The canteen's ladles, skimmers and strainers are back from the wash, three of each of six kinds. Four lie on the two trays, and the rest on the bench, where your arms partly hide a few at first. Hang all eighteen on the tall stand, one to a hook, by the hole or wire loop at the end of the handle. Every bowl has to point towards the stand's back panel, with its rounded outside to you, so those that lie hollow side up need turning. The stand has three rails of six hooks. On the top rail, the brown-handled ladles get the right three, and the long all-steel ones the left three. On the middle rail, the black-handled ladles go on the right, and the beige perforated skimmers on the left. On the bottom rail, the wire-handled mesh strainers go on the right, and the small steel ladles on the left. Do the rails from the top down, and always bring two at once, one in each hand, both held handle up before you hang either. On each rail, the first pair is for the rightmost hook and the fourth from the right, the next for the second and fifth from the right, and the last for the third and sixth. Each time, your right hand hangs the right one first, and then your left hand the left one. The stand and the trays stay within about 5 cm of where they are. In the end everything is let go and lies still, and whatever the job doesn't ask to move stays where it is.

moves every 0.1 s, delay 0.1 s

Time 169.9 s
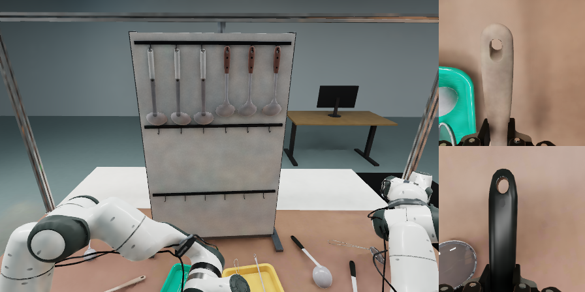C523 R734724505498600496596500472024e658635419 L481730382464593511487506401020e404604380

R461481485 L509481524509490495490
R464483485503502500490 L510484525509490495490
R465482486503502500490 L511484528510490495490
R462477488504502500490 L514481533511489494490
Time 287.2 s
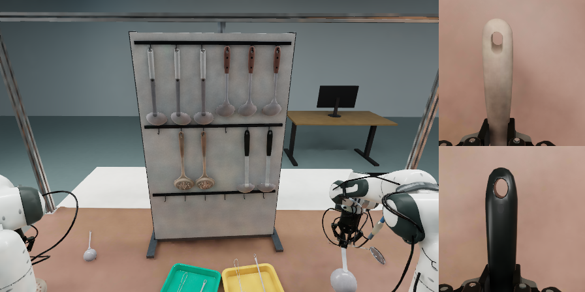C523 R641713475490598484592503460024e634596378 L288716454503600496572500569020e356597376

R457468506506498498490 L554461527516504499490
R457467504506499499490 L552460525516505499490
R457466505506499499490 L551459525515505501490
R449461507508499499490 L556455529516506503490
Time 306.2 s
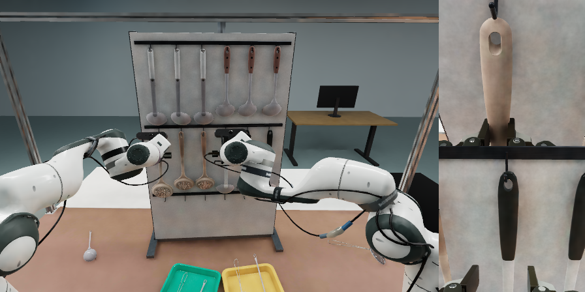C523 R508611506496541591600499505051e608600377 L429620517495543590600500505020e376593356

L501499485
L501499484
L501500484
L500500485
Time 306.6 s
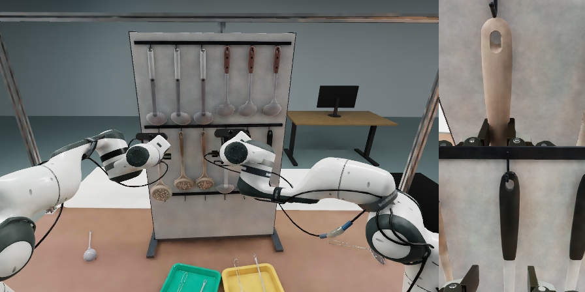C523 R508611505496541591600499505051e608600377 L430619513495542591600501505020e376593353

L499501485
L496503488497499498490
L494505492495499497490
L493509494493499497490
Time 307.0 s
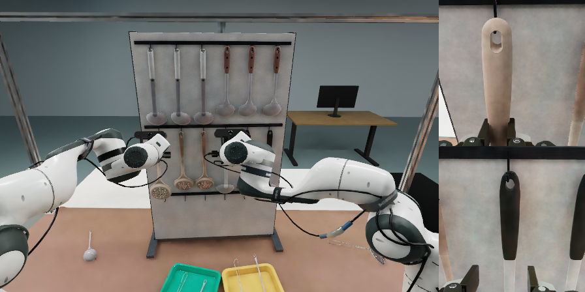C523 R508611505496541591600499505051e608600377 L430613509495539592600501505020e376593348

L493512496492499498490
L494513498492499498490
L495512498492499498490
L496510499493500498490
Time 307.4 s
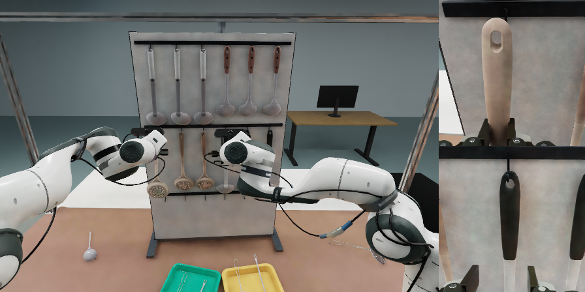C523 R508611505496541591600499505051e608600377 L428611507494542591600501506020e375593346

L497508500493500498490
L497508500493500498490
L497508500492500498490
L497508501492500498490
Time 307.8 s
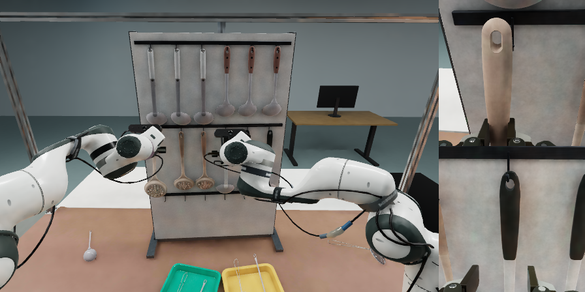C523 R508611505496541591600499505051e608600377 L426608505494544590600501506020e374594345

L497508501492500498490
L499511502493500498490
L501515503494500498490
L502518504494500498490
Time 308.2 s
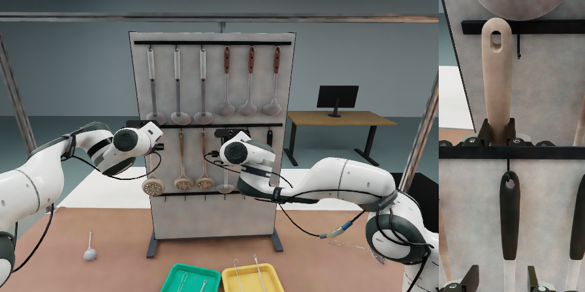C523 R508611505496541591600499505051e608600377 L425605504494545589600502506020e373594344

L503520505494500498490
L503520505494500498490
L503520505494500498490
L503518506495501498490
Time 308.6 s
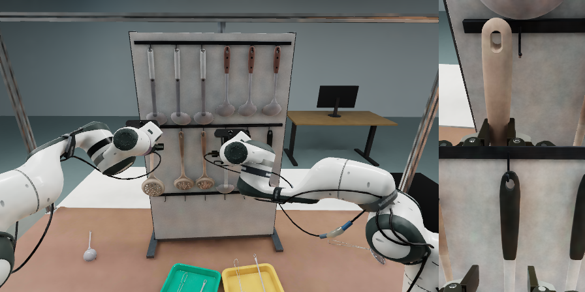C523 R508611505496541591600499505051e608600377 L425606504494547588600501506020e373594344

L504515507497501498490
L503511507
L503506506
L503501504
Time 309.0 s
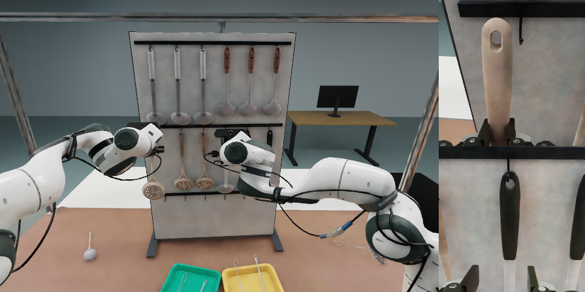C523 R508611505496541591600499505051e608600377 L425610505494551586600501506020e373593346

L503497502
L502495501
L501495500
L500496500
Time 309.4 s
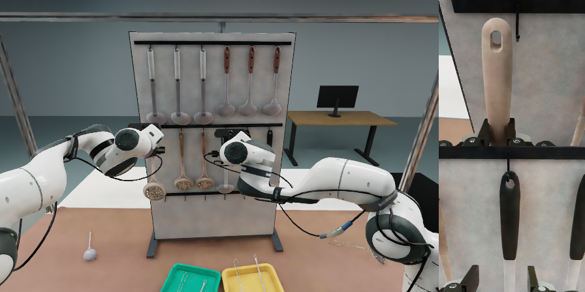C523 R508611505496541591600499505051e608600377 L426610506496550586600500505020e373593346

L499497500
hold
hold
hold
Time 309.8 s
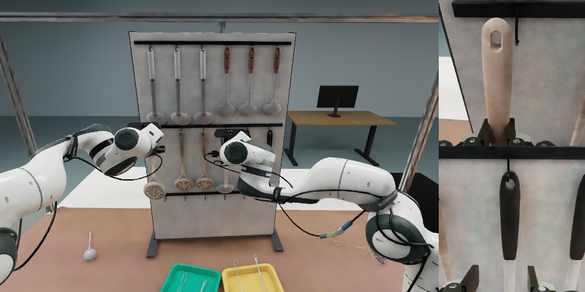C523 R508611505496541591600499505051e608600377 L426610506496550587600500505020e373593346

hold
L504501502501499500490
L508502504503499501490
L511503507504499501490
L512503509505499502490
L509504510505499502490
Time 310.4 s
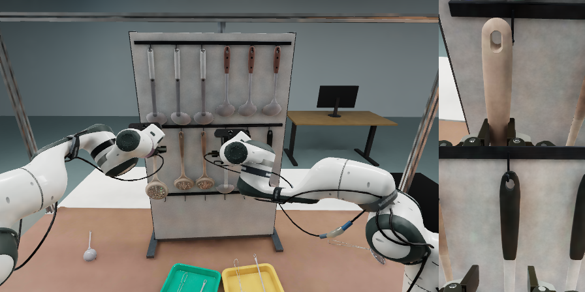C523 R508611505496541591600499505051e608600377 L428610506496548588600498506020e373593347

L505503512504500502490
L502503513503500502490
L500503514503500502490
L500503514502499503490
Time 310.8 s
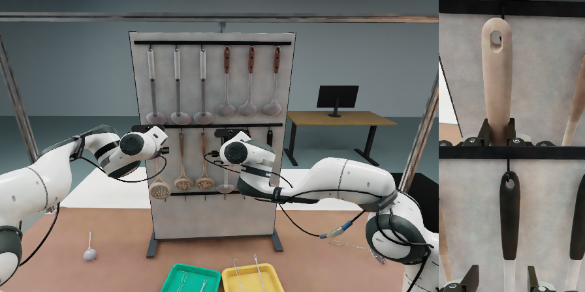C523 R508611505496541591600499505051e608600377 L430611508496547588600498505020e374593348

L500501512502499503490
L501500510502499503490
L501498508502499502490
L500498506502499502490
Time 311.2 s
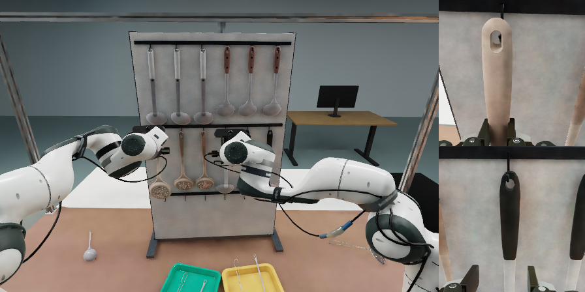C523 R508611505496541591600499505051e608600377 L430612509496547588600498506020e374593350

L500498505502499502490
L499498505502499503490
L500499504
L500500503
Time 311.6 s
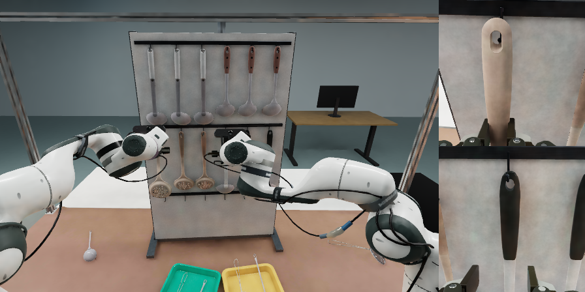C523 R508611505496541591600499505051e608600377 L430612510495545589600499506020e375593350

L500500502
hold
hold
hold
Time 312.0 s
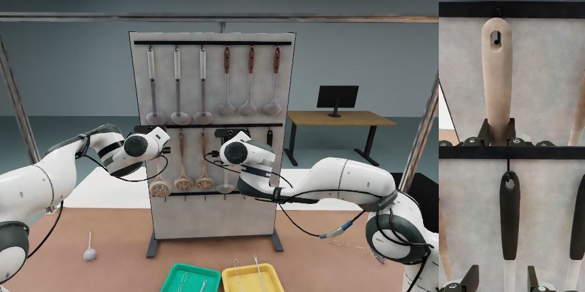C523 R508611505496541591600499505051e608600377 L430612511495545589600500506020e375593351

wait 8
L500501501
L499502503
L499503505501501500490
L499505507
L499506509
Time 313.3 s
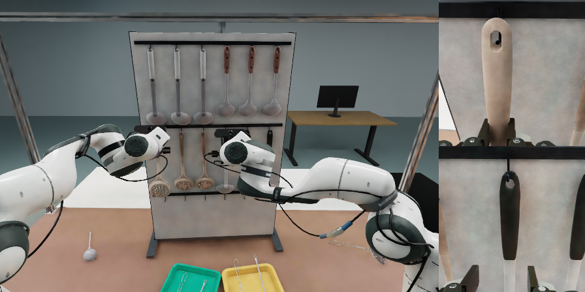C523 R508611505496541591600499505051e608600377 L430612511494544589600501507020e375593352

L500508511
L501508512
L502507514
L502506514
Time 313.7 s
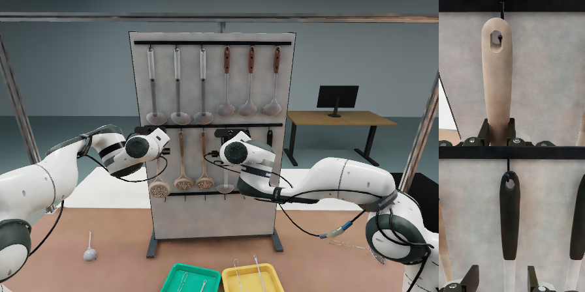C523 R508611505496541591600499505051e608600377 L429614513493545589600501508020e375593353

L503504514
L503504512
L503504510
L503506508
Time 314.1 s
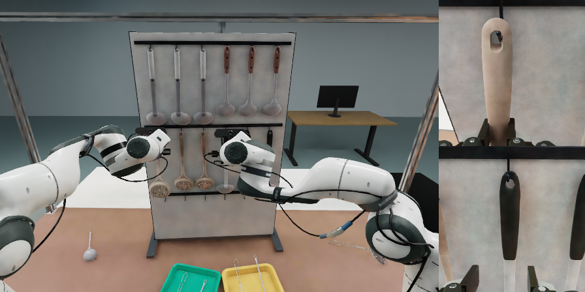C523 R508611505496541591600499505051e608600377 L429615515493545589600501508020e376593355

L503508506
L503508505
L503509504
L503511503
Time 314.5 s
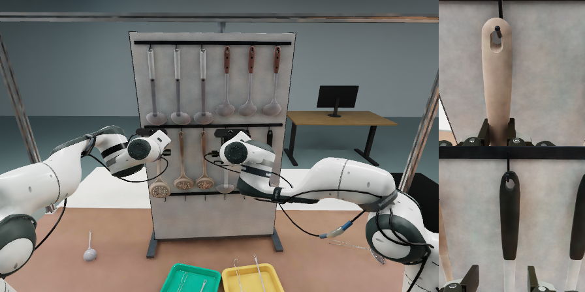C523 R508611505496541591600499505051e608600377 L429616516492544589600501508020e376593356

L503512503
L503512502
L503512502
L503512502
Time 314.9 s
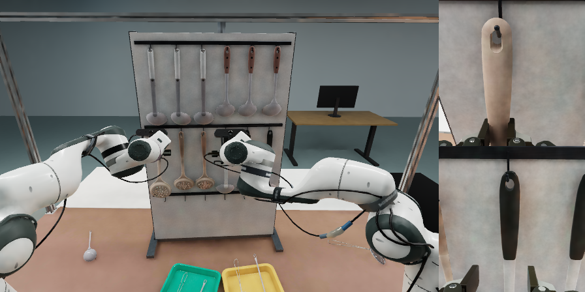C523 R508611505496541591600499505051e608600377 L429617516492543590600501508020e376593356

L503512502
L503512502
L502511502
L501509501
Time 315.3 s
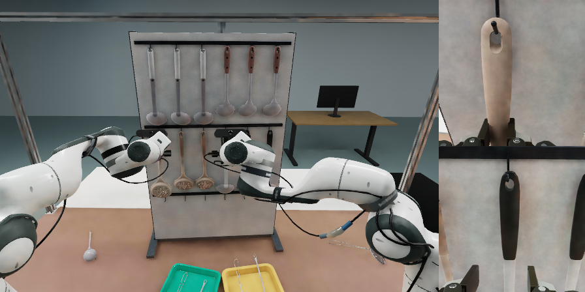C523 R508611505496541591600499505051e608600377 L429617516494543590600500506020e376593356

L500509501
L500509500
L500509500
L500509500
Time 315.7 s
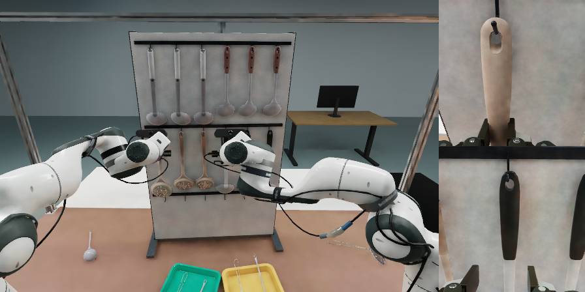C523 R508611505496541591600499505051e608600377 L429617517495543590600500506020e376593356

L500509499
L500509499
L500509499498499500529
L500509499498499500529
L500509499498499500529
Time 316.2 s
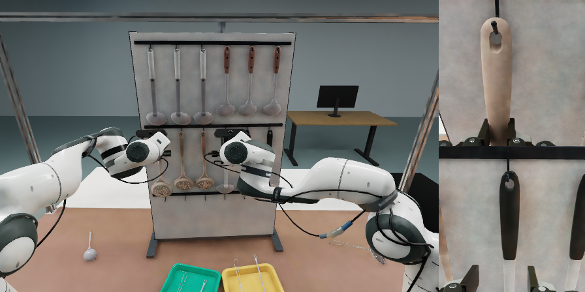C523 R508611505496541591600499505051e608600377 L429618517495543590600500506028e376593357

L500505499499499500521
L499495499501499500509
L499488499
L498487499
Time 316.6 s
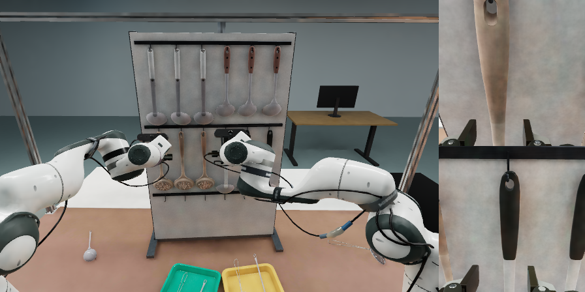C523 R508611505496541591600499505051e608600377 L430623517495545589600500506049e376593357

L498488499
L497491498
L497495498
L497498497
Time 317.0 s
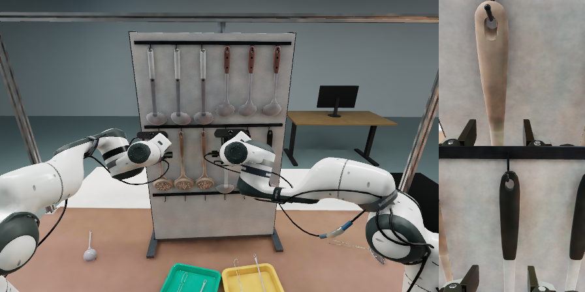C523 R508611505496541591600499505051e608600377 L430620517495544590600499506049e376593357

L498500497
R507509495495496495491 L499494484
R514518490490493490491 L501488471
R514519489489493490491 L501489470
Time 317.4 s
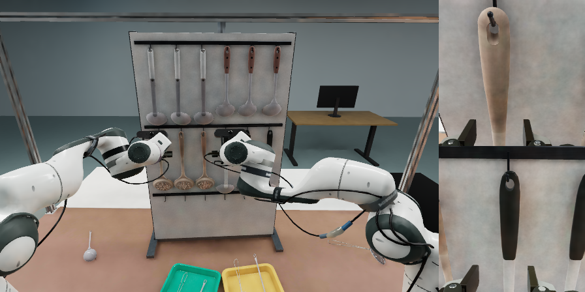C523 R509612505495543590600496507043e609600377 L430618516494543590600500506049e376593355

R519523484487491488500 L502491460498501500500
R522526479485490487500 L503494453496501499500
R520522479487491489500 L503500461495502499500
R521520478488491490500 L503513461492503500481
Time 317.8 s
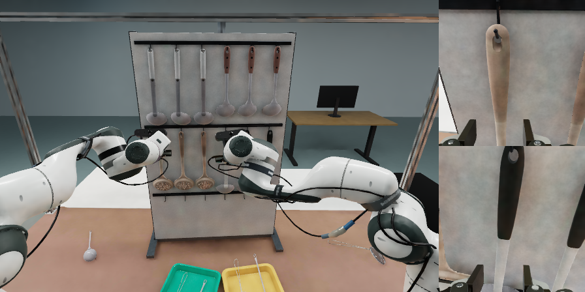C523 R512619504494555584598487516042e610599376 L431612506493542590600500507049e375593347

R521521477488490490500 L504526461489504500481
R521522476487490490500 L506534462487504500482
R522521476487489490500 L508542465485505500500
R521520475487489491500 L509546469485505500500
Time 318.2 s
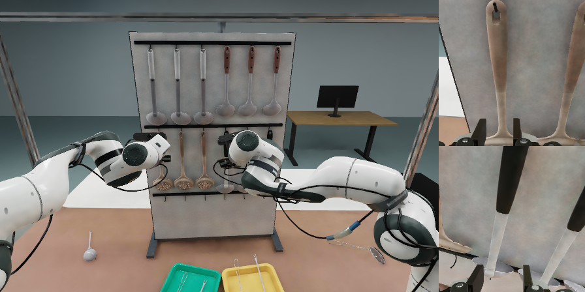C523 R516624500493564576595480526042e613597374 L432619496494550587600502506030e373594341

R520519474487488492500 L509549471484506500500
R517515478490491494500 L507539479487505499500
R517514478490490495500 L507539479487505499500
R516514477490489496500 L508540478486505499500
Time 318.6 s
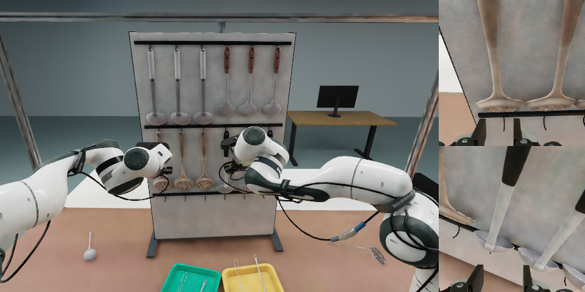C523 R519629496491572569590477537042e615596371 L434630490495559580600503504030e372594339

R517515475489487496500 L510546474485506499500
R517511479491489497500 L509538478487506499500
R517510478491489498500 L510539478487506499500
R517510476491488498500 L510540477486506499500
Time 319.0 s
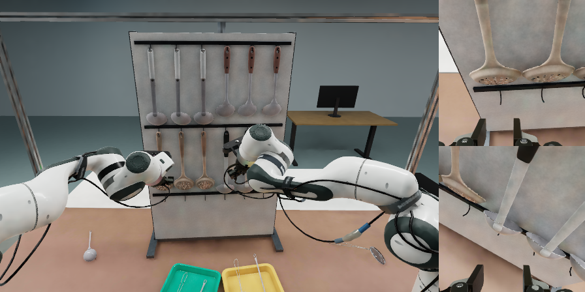C523 R521633491486579560585478548042e617595369 L436641485496568574600505501030e370594339

R517511474490486498500 L512545475485506499500
R515508478492489499500 L511537480487506499500
R515506478493488500500 L512539480487506499500
R514506477492487502500 L513542480485506498500
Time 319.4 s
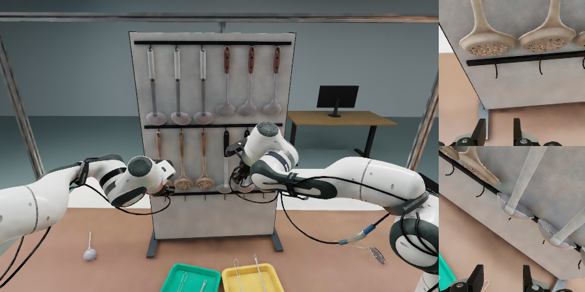C523 R523636487482584552578480559042e618595366 L437651479497575567600506498030e369594339

R514507475492485502500 L515547478484506498500
R514504479494488502500 L515540483486506498500
R514503479494488503500 L516542483486506498500
R512502477494486504500 L517544482485506498500
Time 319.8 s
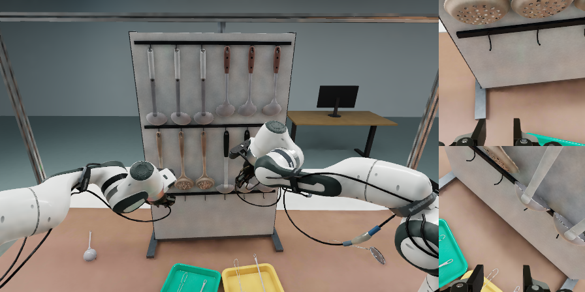C523 R524638482475587543570485570042e620594364 L438662473497581559600506496030e369594340

R512502475493485505500 L518549480483507498500
R511501479495488504500 L517541484486506498500
R511499478496488505500 L518542483485506498500
R508498477496486507500 L518543482485506498500
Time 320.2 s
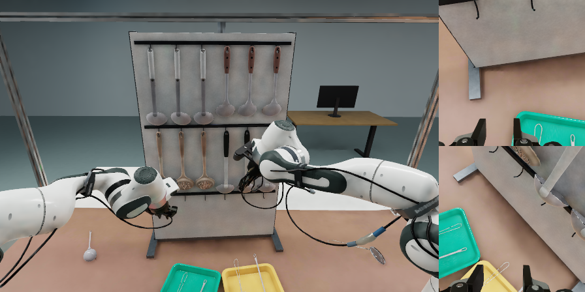C523 R526639478468588535561491579042e622593361 L440673468498587549600507493030e369594343

R508498475496485508500 L519548479483506498500
R509497479497488507500 L517540483486506498500
R508495478497488508500 L517541483485506498500
R506494477497487509500 L517543481485506497500
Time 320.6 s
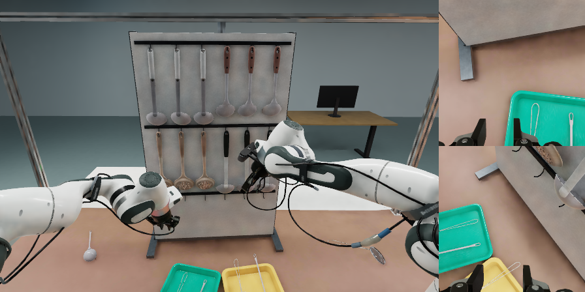C523 R526639474460587527550496586042e624593359 L443683463498592539599507489030e371593348

R506493476497485511500 L518547479483506497500
R507493480498489509500 L516540482486505497500
R507492481499489510500 L517541483486505498500
R505490480500488512500 L517543482486505498500
